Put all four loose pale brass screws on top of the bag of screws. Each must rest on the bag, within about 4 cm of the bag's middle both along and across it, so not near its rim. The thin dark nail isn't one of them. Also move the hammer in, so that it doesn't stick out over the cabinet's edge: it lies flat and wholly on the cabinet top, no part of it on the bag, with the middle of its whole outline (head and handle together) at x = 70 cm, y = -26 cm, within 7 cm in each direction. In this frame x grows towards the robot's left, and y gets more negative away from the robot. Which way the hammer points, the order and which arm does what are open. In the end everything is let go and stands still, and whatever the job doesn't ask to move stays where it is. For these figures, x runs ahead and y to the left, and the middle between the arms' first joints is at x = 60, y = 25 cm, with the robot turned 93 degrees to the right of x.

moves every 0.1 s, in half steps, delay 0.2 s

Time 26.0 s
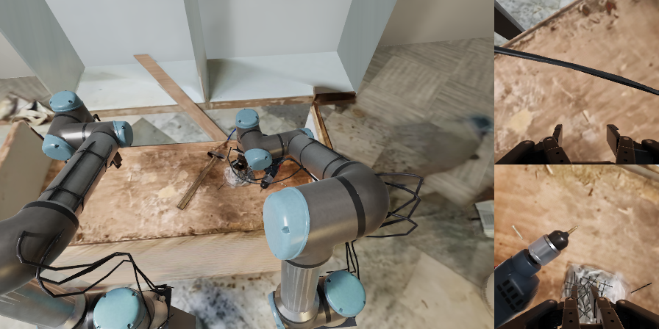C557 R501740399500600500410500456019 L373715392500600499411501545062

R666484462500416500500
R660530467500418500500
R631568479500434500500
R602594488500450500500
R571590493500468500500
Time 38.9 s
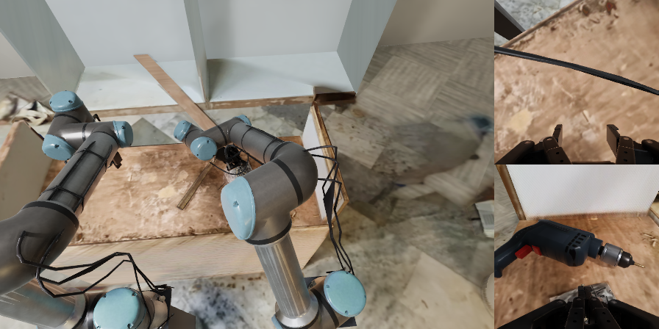C557 R499741408569573501502500400003 L373715392500600499411501545062

R494520503500500500510
R496510502500500500510
R498506500
hold
hold
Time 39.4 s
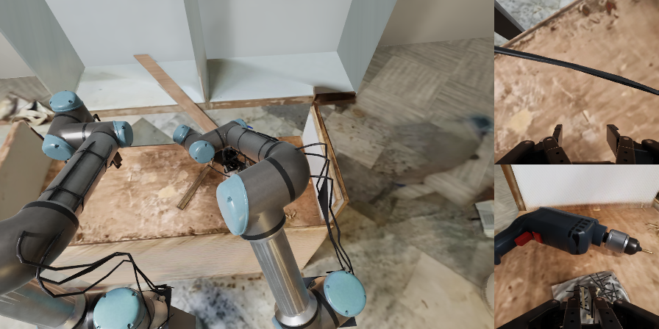C557 R496748409569573501502500400013 L373715392500600499411501545062

hold
hold
R502466496499500506540
R505430492499500510540
R515392467498500540540
R528362442497500570540
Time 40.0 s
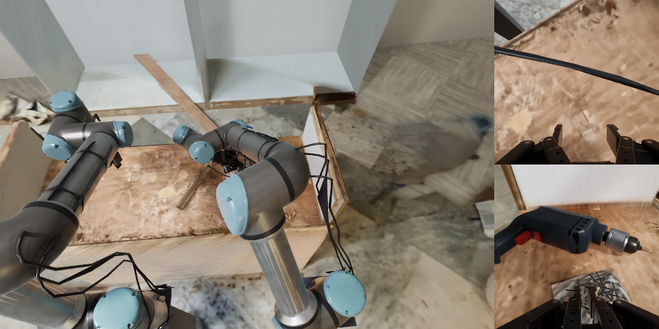C557 R495748409569573501502500400013 L373715392500600499411501545062

R541358414499500596538
R551362392499500614525
R553376385499498610511
R552390382502498603509
R537420411503498575500
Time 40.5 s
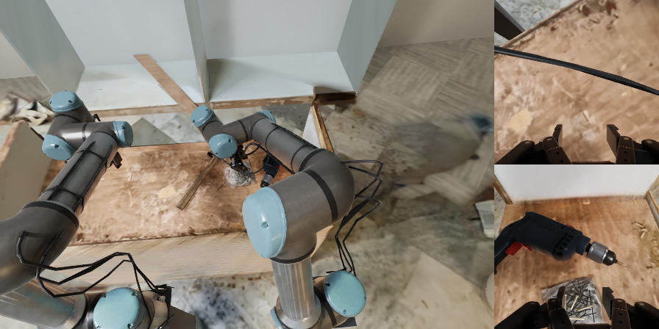C557 R500730400538593499501498400056 L373715392500600499411501545062

R524448440503498549500
R513470467503498526500
R506484484501500514500
R503492492501500506500
R502494496
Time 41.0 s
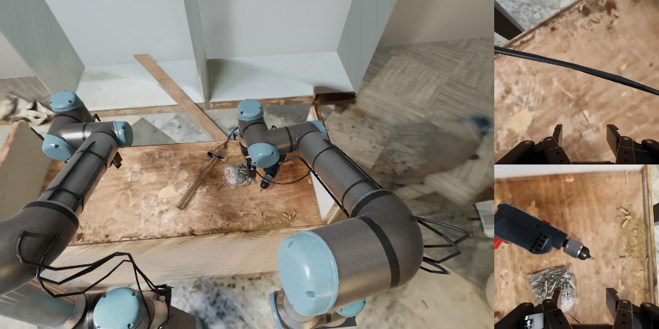C557 R505718388502600500502500400062 L373715392500600499411501545062

R502496498
hold
hold
hold
hold
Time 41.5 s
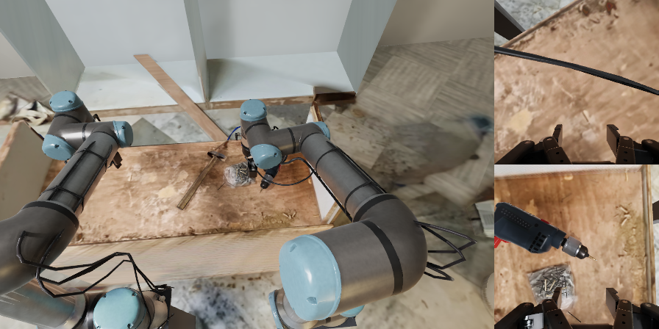C557 R505718387500600500502500400062 L373715392500600499411501545062

hold
hold
hold
hold
hold
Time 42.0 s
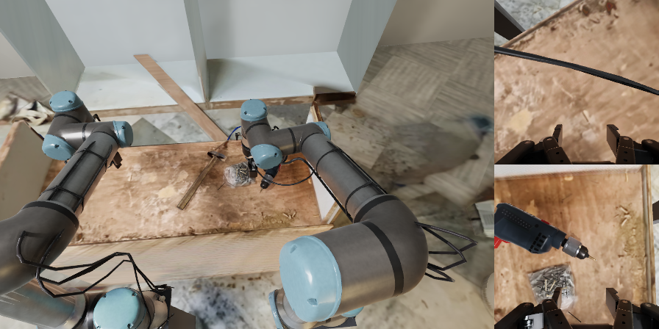C557 R506718387500600500502500400062 L373715392500600499411501545062

hold
hold
hold
hold
hold
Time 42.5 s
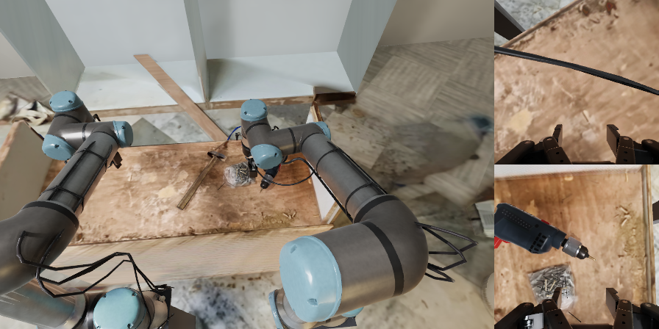C557 R506717387500600500502500400062 L373715392500600499411501545062

done
